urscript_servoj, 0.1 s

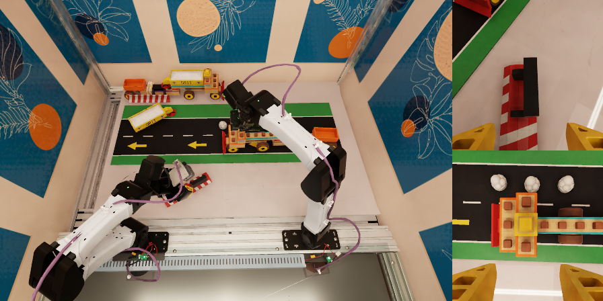R joints 39 106 110 -70 17 34, 362 -72 219, 47 1 -88, 3 -100 0, 46. L joints -28 48 26 -27 21 23, 186 140 99, 37 -61 -70, -86 -51 -1, 50. Camera -166 -1 943, 50 -1 -87, -1 -100 0
servoj([0.6885, 1.8568, 1.9118, -1.2210, 0.2929, 0.5941]) # right
rq_move(128) # right
servoj([-0.4928, 0.8304, 0.4505, -0.4644, 0.3684, 0.4097]) # left
rq_move(119) # left

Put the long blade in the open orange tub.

servoj([0.6901, 1.8456, 1.9101, -1.2148, 0.2968, 0.5985]) # right
rq_move(126) # right
servoj([-0.4954, 0.8388, 0.4288, -0.4494, 0.3645, 0.3901]) # left
rq_move(121) # left
